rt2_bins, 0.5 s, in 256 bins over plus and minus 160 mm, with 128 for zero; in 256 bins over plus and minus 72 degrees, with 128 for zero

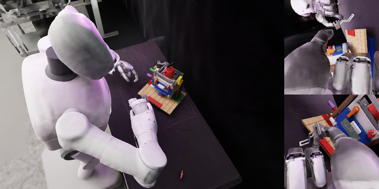R 373 10 110, 30 93 -20, 24 13 96, 14, tips -46 -82 193, -45 -105 193, -27 -77 96, -7 -80 91, 11 -88 81. L 349 159 121, -12 -96 -26, 82 5 -57, 36, tips -50 73 194, -50 119 195, -27 77 97, -6 80 92, 12 87 83. Camera 120 -559 1063, 22 52 -83, 92 -40 -1

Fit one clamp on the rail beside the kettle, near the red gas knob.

0 106 195 126 149 139 117 255 128 128 128 128 128 128 128 128 128 128 128 128 128 128 128 128 128 128 128 128 128 160 128 128 128 128 128 128 128 128 128 128 128 128 128 128 128
